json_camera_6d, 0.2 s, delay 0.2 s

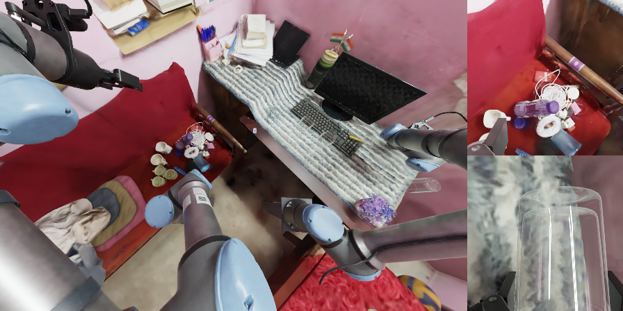R 947 -92 762, 28 -14 95, 75 -59 -31, 73. L -328 -210 402, 2 -22 98, 100 5 -1, 87. Camera 754, -2 -30 -95
{"right": {"position": [0.947, -0.092, 0.762], "rotation": [-0.599, -0.799, 0.061, 0.750, -0.586, -0.307], "gripper": 0.073}, "left": {"position": [-0.328, -0.210, 0.402], "rotation": [0.047, -0.975, -0.217, 0.999, 0.050, -0.010], "gripper": 0.087}}

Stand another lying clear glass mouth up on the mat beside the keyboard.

{"right": {"position": [0.926, -0.101, 0.712], "rotation": [-0.562, -0.826, 0.044, 0.789, -0.551, -0.271], "gripper": 0.033}, "left": {"position": [-0.328, -0.210, 0.402], "rotation": [0.047, -0.975, -0.217, 0.999, 0.050, -0.010], "gripper": 0.088}}
